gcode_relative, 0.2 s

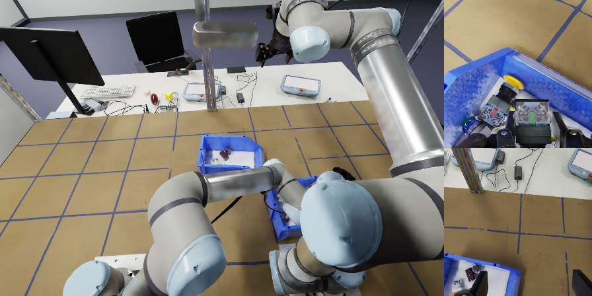R 579 -243 547, 50 0 -87, 9 -99 5, 87. L 261 -464 117, 29 -39 -87, -80 -61 1, 39. Camera -125 -33 915, 66 -1 -75, -5 -100 -3

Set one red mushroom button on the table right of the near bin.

T1 G91 G1 X0.0 Y0.0 Z0.0 A0.0 B0.0 C0.0 S87.6
T2 G91 G1 X-0.4 Y0.4 Z5.4 A0.0 B0.0 C0.0 S0.0
